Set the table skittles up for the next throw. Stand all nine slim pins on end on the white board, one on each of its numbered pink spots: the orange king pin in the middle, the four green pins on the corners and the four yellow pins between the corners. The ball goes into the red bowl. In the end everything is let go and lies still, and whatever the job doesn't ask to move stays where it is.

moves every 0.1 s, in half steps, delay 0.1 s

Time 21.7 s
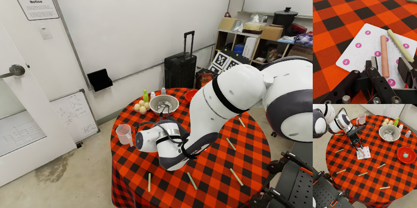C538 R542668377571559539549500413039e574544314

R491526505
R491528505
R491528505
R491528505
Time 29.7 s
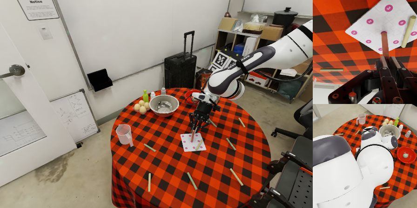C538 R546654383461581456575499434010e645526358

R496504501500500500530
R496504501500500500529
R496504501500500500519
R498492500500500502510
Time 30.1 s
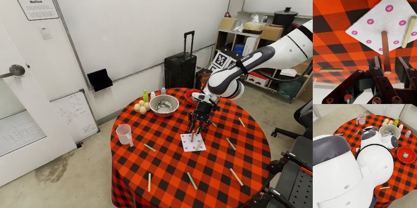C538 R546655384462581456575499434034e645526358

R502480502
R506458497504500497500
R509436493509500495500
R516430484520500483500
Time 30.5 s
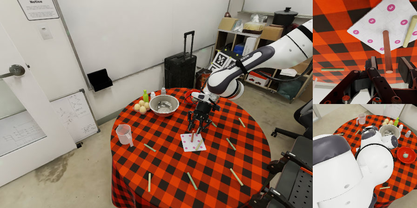C538 R545653384461581456575500434040e644525358

R522430472530500473500
R527440466541498466500
R531450463549498460500
R533456465550498458500
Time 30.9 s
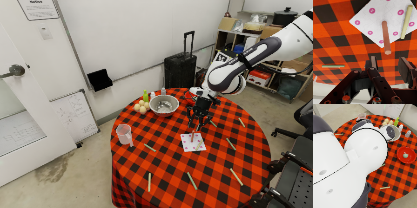C538 R544645382470589465576500435040e640514352

R536458468553498460500
R538456472553498462500
R539454474551500464500
R537454474552500466500
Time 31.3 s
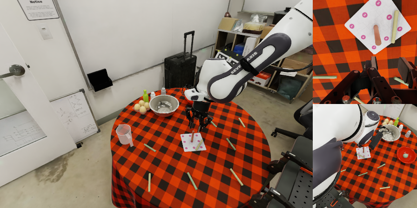C538 R546641377490598486578499437040e628501339

R532454473550500466500
R530474471548500469500
R528492470546500469500
R531514475544500469500
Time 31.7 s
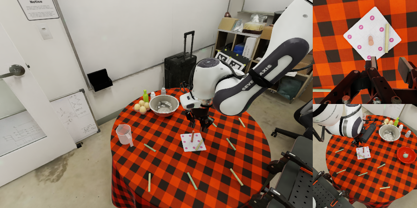C538 R548637375508599510578500438040e618493325

R528528482544500467500
R524536486544498467500
R517542491542498470500
R508548497542498470500
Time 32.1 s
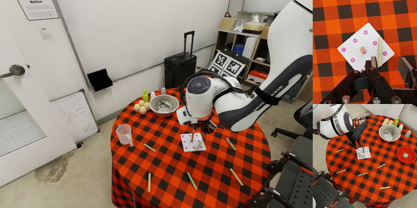C538 R551639372525591532579500439040e609494318

R504552501542498470500
R501566504538498472500
R499578504537498474500
R499586504524498482500
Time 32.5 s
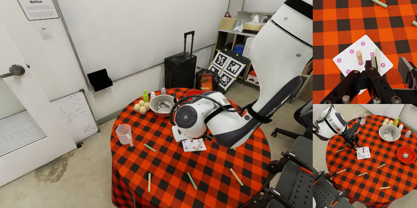C538 R552644371538577550580500440040e599500315

R499586504515498492500
R501578506508498497500
R503560510
R503548506
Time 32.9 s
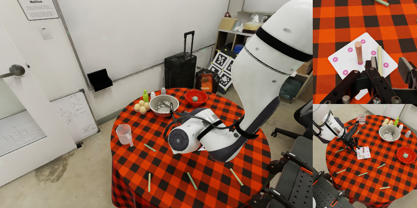C538 R552654371543571556580499440040e590509315

R502540502
R501538496
R501538494
R501538494
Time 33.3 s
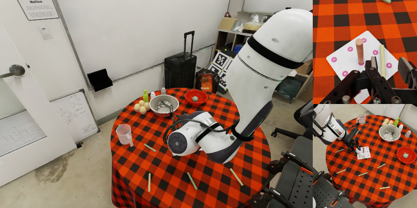C538 R552658372543570557580499440040e588513316

R503538493
R503538493
R503532493
R501526494
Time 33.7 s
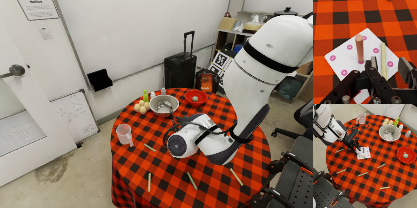C538 R552661373544570557580499440040e587515317

R501522492
R501520492
R503520492
R505520491
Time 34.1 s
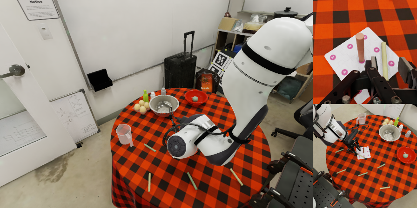C538 R552662373544570557580499440040e586516317

R505518491
R503514492
R503506493
R503500495
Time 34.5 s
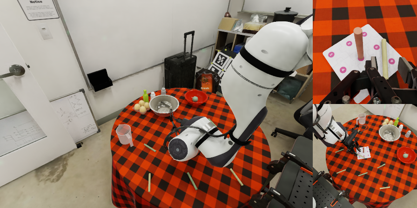C538 R552664372542570558580500441040e586517317

R502496498
R502496500
R502494500
R502494500
R504494499
R502494500
R502494500
R502496500
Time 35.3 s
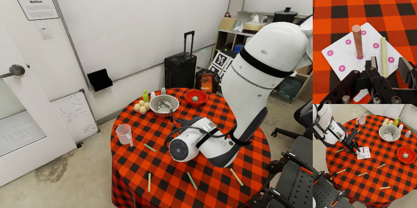C538 R552665372542570557581500441040e586517317

hold
hold
hold
hold
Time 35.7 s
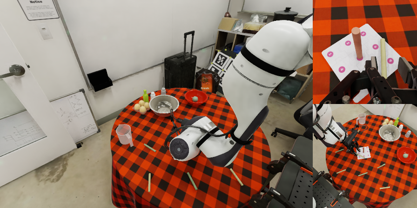C538 R552664372542570557580500441040e586516317

hold
R498506502
R497512505
R495516507498502500500
R495522507
R493526509
R491530509500504500500
R489534508
R489538506
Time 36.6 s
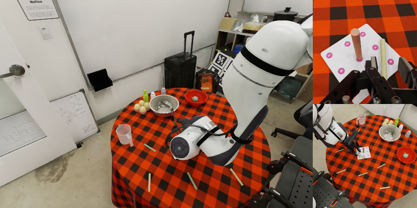C538 R553665372542571557580500440040e586517318

R489538506
R491536505
R489534506
R489534506
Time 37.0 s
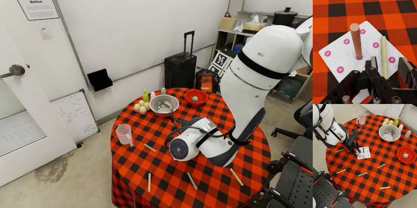C538 R553667372542571556580500440040e585519319

R489534508
R491534507
R491534507
R491534507
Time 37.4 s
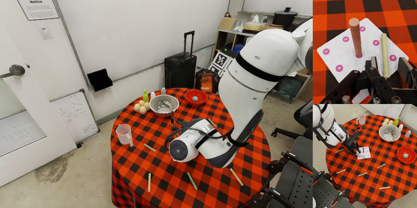C538 R552669372543571556579500439040e585520319

R489532508
R489532510
R489534510
R491538509
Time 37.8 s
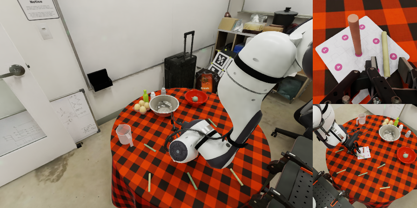C538 R552670372543571556579500439040e584521319

R500500500
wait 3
R500500500500500500460
R500500500500500500460
R502500500500500500463
R502502500500500500473
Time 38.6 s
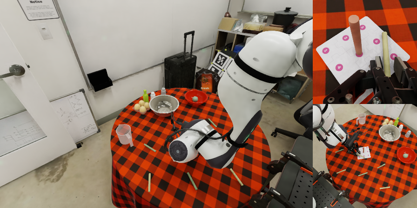C538 R552670372543571556579500439021e584521319

R500502500500500500484
R500502500500500500491
R500502500500500500491
R500502500500500500491
R500492500
R500480500
R500458500494500503491
R498436500487498506491
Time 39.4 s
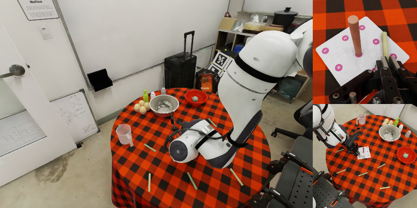C538 R552670372542571556579501439008e585520319

R500422500474496514491
R504416501462494518491
R510416501455494521491
R514418500453494523491
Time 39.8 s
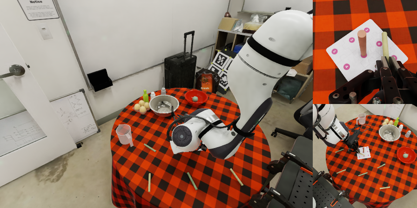C538 R550662373536580548581500441008e592512321

R512420496451492523491
R509424495451492523491
R505426495453490523491
R502428498453490525491
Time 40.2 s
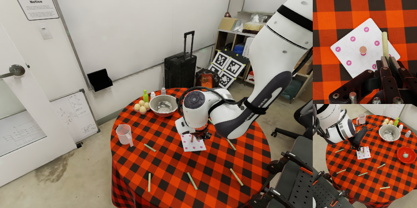C538 R551651374524593528582496443008e606501326

R501432504453488525491
R500434512453488527491
R496450527453488527491
R494466539453488527491
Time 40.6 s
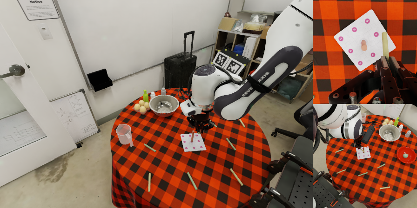C538 R551642375510599505585494447008e619496330

R491482548453488525491
R480496554451488527491
R470508557450488530491
R466514560446488530491
